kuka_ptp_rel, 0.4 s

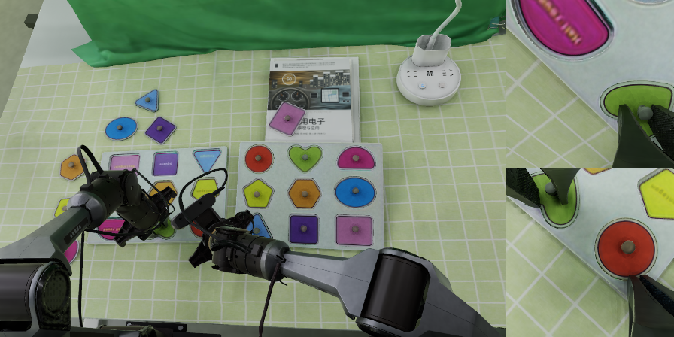R joints 71 128 -93 -23 36 43, 222 181 19, 34 32 -88, 68 -73 0, 4. L joints 2 89 -40 2 44 -50, 233 312 19, -2 0 -100, 77 -64 -2, 23. Camera 1 -5 837, 41 13 -90, 6 -99 -12

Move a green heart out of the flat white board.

L: PTP_REL {A1 -0.13, A2 0.01, A3 -0.07, A4 0.05, A5 -0.05, A6 -0.06}
L: GRIP(11.1)
